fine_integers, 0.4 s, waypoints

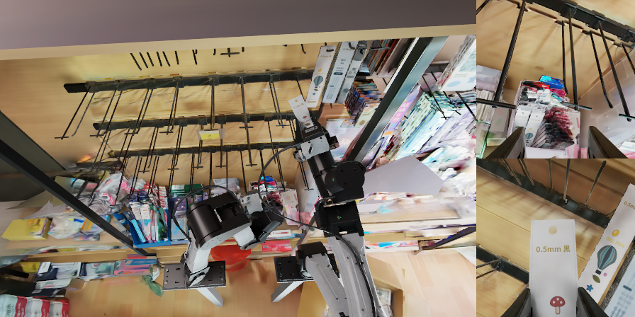R 254 -145 965, 92 22 32, 5 -88 47, 33. L 253 -55 512, 88 -13 -45, 5 -93 37, 43. Camera -159 31 1420, 56 -1 -83, -6 -100 -2
25419,-14501,96538,15934,6267,23589,3262,25344,-5458,51179,24193,3423,14479,4330

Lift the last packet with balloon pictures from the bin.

26728,-17374,102865,16321,2443,25616,2842,25717,-6434,42394,25341,2259,15603,4233
